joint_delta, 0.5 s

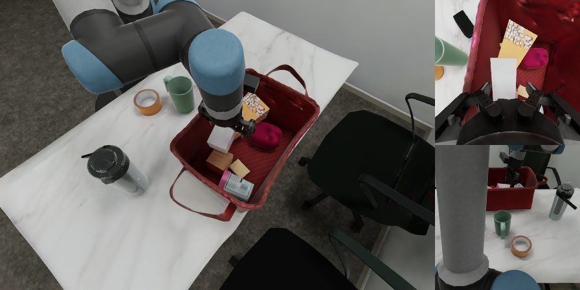R joints -197 -69 95 -108 -79 -124, 597 8 142, -8 23 -97, 96 28 -1, 85. Camera 770 -222 603, -31 33 -89, 74 67 -1

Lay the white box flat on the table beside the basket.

R502507507489499499501
